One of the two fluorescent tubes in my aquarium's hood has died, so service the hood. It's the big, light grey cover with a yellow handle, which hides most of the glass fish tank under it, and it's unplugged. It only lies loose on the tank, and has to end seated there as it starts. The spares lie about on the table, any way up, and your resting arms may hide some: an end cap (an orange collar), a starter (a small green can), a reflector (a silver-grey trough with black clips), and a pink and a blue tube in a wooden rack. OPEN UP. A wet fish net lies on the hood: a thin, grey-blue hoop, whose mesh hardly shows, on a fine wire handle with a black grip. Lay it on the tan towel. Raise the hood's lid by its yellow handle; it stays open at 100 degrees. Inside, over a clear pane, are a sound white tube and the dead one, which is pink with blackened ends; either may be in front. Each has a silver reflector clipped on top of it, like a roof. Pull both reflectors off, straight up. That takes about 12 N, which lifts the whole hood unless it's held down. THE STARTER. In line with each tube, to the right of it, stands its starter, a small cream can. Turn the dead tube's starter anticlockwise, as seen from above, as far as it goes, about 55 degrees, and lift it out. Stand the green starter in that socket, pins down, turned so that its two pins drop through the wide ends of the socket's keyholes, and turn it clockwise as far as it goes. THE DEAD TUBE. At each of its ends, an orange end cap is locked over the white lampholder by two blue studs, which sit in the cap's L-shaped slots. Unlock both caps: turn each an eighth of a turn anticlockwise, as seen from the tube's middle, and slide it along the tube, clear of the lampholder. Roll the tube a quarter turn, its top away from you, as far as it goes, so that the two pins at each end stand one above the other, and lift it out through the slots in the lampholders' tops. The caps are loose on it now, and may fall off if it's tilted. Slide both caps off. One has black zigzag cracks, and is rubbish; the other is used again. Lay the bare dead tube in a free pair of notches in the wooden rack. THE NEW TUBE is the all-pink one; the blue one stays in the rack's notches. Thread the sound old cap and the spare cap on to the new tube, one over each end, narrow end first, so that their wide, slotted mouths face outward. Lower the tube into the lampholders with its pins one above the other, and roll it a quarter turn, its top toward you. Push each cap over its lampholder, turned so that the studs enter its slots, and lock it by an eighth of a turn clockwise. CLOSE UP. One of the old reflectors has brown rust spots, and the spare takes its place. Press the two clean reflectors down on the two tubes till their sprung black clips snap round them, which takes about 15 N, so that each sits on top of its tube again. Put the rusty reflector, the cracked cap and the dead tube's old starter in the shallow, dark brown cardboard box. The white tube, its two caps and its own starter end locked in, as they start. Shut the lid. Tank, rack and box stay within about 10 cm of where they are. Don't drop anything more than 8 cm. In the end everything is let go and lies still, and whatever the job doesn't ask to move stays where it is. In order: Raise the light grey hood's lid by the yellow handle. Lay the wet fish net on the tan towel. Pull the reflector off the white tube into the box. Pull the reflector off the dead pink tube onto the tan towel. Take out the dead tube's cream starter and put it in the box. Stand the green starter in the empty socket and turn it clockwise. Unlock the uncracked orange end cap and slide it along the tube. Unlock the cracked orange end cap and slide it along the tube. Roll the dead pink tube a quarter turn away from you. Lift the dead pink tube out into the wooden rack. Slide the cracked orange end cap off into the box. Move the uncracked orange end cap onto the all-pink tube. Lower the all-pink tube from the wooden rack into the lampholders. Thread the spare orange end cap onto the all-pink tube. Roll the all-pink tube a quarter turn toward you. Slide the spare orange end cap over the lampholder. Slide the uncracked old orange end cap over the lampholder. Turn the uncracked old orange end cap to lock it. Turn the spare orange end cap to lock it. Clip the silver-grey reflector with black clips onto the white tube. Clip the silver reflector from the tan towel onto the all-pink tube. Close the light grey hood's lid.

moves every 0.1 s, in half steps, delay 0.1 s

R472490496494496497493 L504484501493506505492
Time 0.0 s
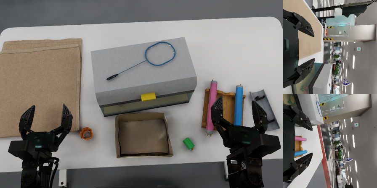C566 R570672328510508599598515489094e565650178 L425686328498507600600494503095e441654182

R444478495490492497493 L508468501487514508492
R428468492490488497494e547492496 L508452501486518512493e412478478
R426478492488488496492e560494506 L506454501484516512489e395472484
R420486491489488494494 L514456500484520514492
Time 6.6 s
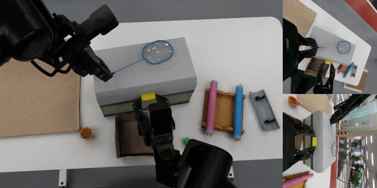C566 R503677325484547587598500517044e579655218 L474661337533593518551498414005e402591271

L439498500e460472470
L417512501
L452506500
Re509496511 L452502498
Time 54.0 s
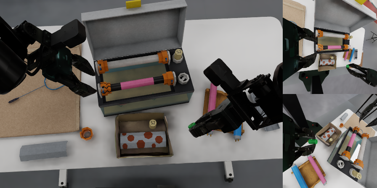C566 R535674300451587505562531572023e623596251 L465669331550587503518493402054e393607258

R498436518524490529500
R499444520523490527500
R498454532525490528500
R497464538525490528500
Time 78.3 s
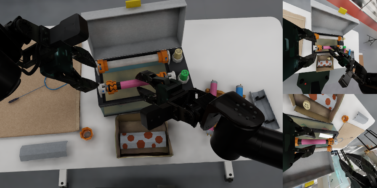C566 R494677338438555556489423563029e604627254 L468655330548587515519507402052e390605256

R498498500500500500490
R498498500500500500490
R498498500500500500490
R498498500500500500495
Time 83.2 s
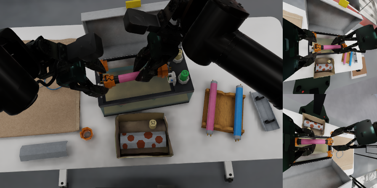C566 R494665336452586485482507598024e578608281 L473666332547586521519514403047e393611256

L500500500500500500490
L500500500500500500490
L500500500500500500490
L500500500500500500495
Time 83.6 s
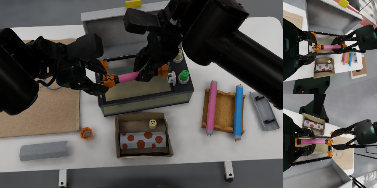C566 R494665336452586485482507598024e578608281 L473666332547586521519514403041e392611255

L500500500500500500495
L484500496500500500495
L469500494500500500505
L455500492
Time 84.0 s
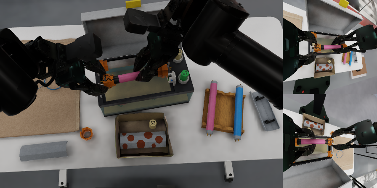C566 R494665336452586485482507598024e578608281 L471666331547586521519514403041e391610254

L455500492
L455500492
L457500490
L480500465500496500500
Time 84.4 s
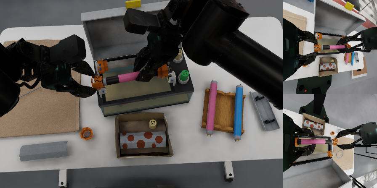C566 R494665336452586485482507598024e578608281 L463666330547586521519514403041e386608248

L504502440500494500500
L520502428498496500500
R506492501496514499500 L523510447496482497500
R510484499492530499500 L531518464497470496500
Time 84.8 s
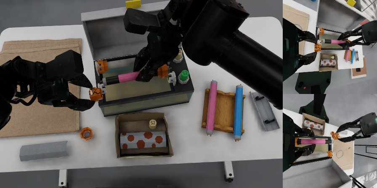C566 R494665336452587486486508599024e578609281 L464667319545586525528513405041e385611244

R512482500490536501500 L542522473495468493500
R510486499490534503500 L545522482493468493500e557590510
R514490500490534503500 L544520488495466491500
R516490500490534503500 L548520486495466489500
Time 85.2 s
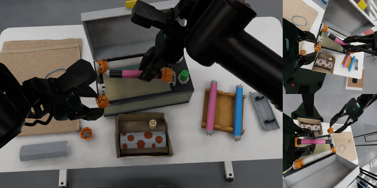C566 R498663336449586492512516598024e580611280 L471672316540586533551509415041e392622245

R518492500492536503500 L544520486493466489500
R518492500491536505500 L531522494493460493500
R517492496489534507500 L537524493491456493500e542540504
R516492498489534507500 L542530487489454490500e533534496
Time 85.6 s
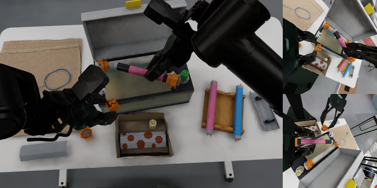C566 R503662336447584500537523590024e581614278 L478675314537584539568505427041e400631246

R518494498491534507500 L540534485489452492500e521528491
R522494501491536507500 L537540479489454494500
R535490507491542507500e555468493 L535538476489464494500
R539486507489548507500e549490484 L537532481491466493500
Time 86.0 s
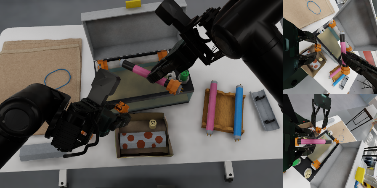C566 R505663335444583505552530580024e585615276 L485681313527585545588497452041e405637244

R541484508489552509500e540516475 L536530485493466493500
R542486506488554511500e537532465 L537532481493466493500e531530480
R544492504488552513500e545538454 L537530483493466493500e529528482
R546496504488552513500e558532447 L532532484493466495500
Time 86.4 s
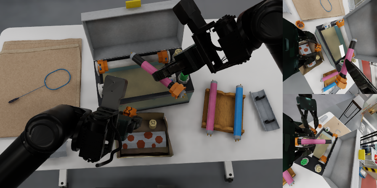C566 R510661336443580517570537561023e592616272 L490686311519586548597492477041e412644239

R544502502490546511500e560526443 L530550486495474495500
R533506496493538509500 L524570485495480495500
R513504496497520506500 L512550485494488497500
R514502498497520506500 L505542491
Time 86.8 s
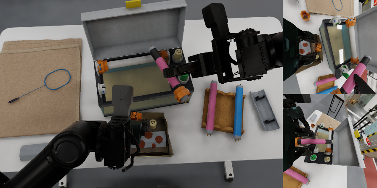C566 R517662336444578528581544538023e601622262 L495696309514587548599488493041e417649235

R520496501497530510500 L500550498e493500493
R527502498496536512500 L499544494e493498495
R523504495499536510500 L495526493
R523502495499534510500 L496510499500500500514
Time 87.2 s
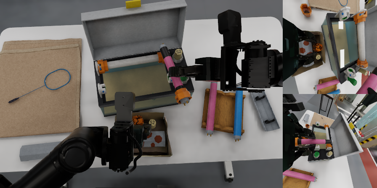C566 R522661337447575540585550517023e606627252 L496702309514587548599488493041e418650233

R521500495498534512500 L496506499500500500511
R521500497498536512500 L496504499500500502509
R519502494498536512500 L496502499
R517502496500536512500
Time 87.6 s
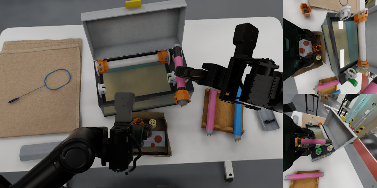C566 R527662337454571553582557495023e608633241 L495703309514587547599488493051e417650233

R515502496502534512500
R511502493503530510500 L498470498
R509502495501528508500 L499440494
R504498497501524508500 L500430498
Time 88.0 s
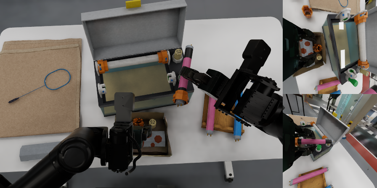C566 R530662337462568563575563477023e606639232 L495698308513588547599489493051e417649234

R501498496501512504500 L510432501505502493500
L516428500508504489500
L514434500507504491500e481484518
L524438501510504487500e478484515
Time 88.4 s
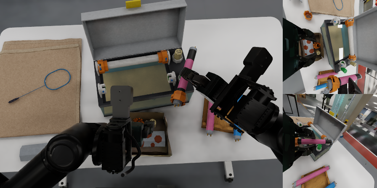C566 R530663336464567565572564474023e604642229 L497685307519585549598483491051e416648236

L534438503513508482500
L534448501510508483500
L530448502510506483500
L538440501511508479500
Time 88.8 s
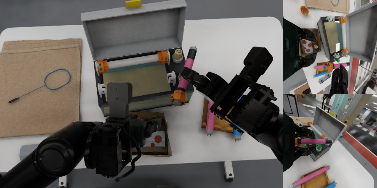C566 R530662336465567566572564474023e603642229 L504674308532578554595472484051e413646237

L530450500511506481500
L528454502510504483505
L528456500508506483505e490494503
L528456500508506485500e491492505
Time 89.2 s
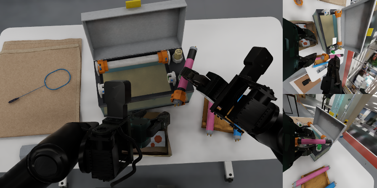C566 R530662336465567566572564474023e603642229 L511664308545569557589461478054e412646236

L518468500507504491500
L520478503505504491500
L519484507503502492500
L517488508503502494500
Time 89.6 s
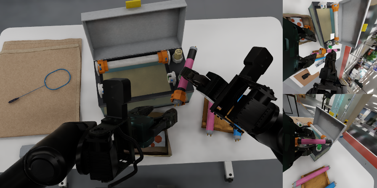C566 R530662336465567566572564474023e603642229 L515659308550564558586456474056e412645237

L517488506503502494500
L513492506503502494500
L514492504503502494500
L513492506
